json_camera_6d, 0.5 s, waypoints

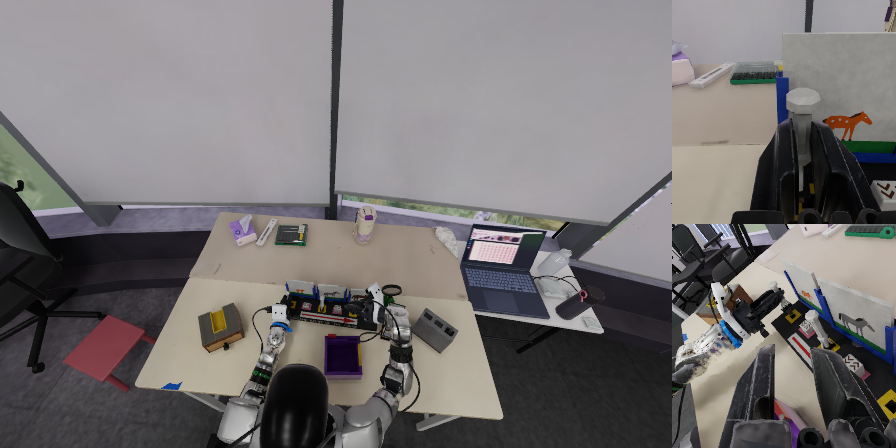R 43 267 872, -86 -9 50, 51 -19 84, 22. L -182 273 1001, 10 -73 68, 99 10 -5, 10. Camera 1019, 3 -67 -74
{"right": {"position": [0.043, 0.267, 0.872], "rotation": [-0.019, -0.977, -0.211, 0.511, -0.191, 0.838], "gripper": 0.022}, "left": {"position": [-0.182, 0.273, 1.001], "rotation": [0.031, -0.681, -0.731, 0.994, 0.097, -0.048], "gripper": 0.010}}

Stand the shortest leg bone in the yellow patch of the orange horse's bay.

{"right": {"position": [0.043, 0.267, 0.872], "rotation": [-0.019, -0.977, -0.211, 0.510, -0.191, 0.839], "gripper": 0.023}, "left": {"position": [-0.173, 0.272, 0.998], "rotation": [0.033, -0.674, -0.738, 0.991, 0.116, -0.062], "gripper": 0.000}}
